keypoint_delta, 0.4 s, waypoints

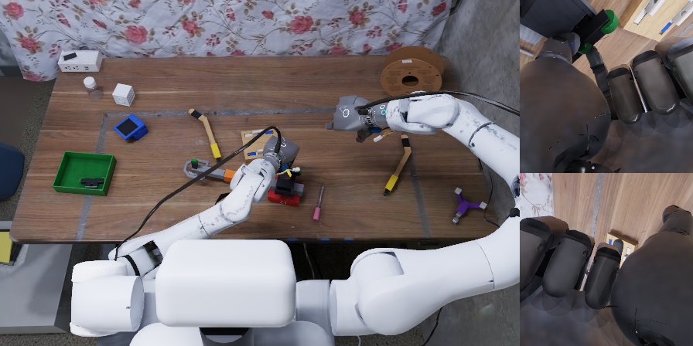R 242 997 702, 26 87 42, 83 3 -56, 58, tips -61 -129 237, -58 -198 237, -23 -145 131, -4 -146 130, 13 -153 123. L 85 1149 665, 0 100 5, 11 -5 99, 11, tips -54 162 214, -57 182 214, -29 158 121, -10 158 117, 5 162 110. Camera 1252, 0 87 50, 100 0 0

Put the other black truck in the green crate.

R500500500496500502504500497t500499500i500500500l500500500 L439458510500501496503501518r500500500
